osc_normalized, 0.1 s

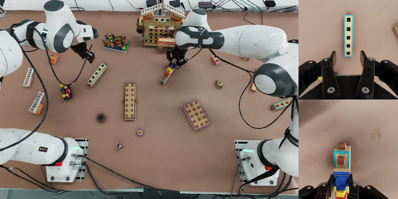R 515 -73 61, -25 25 -94, -52 -85 -9, 31. L 464 401 209, 0 0 -100, -51 -86 0, 50. Camera -49 58 1044, 33 1 -95, 1 -100 -1

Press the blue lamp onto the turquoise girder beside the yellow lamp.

[-0.006, 0.010, -0.008, 0.000, 0.000, 0.000, 1.00, 0.000, 0.000, 0.000, 0.000, 0.000, 0.000, -0.13]
